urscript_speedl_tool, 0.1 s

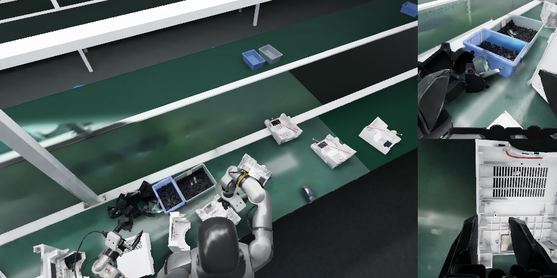R 73 1058 352, 5 97 -25, -80 -11 -59, 29. L -330 987 241, 42 25 87, 91 -2 -42, 82. Camera 1154, -1 82 57, 100 2 0

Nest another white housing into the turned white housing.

speedl(in_tool([0.010, -0.021, 0.006, -0.02, 0.00, 0.09]), a=5) # right
rq_move(161) # right
speedl(in_tool([0.000, 0.000, 0.000, 0.00, 0.00, 0.00]), a=5) # left
rq_move(0) # left
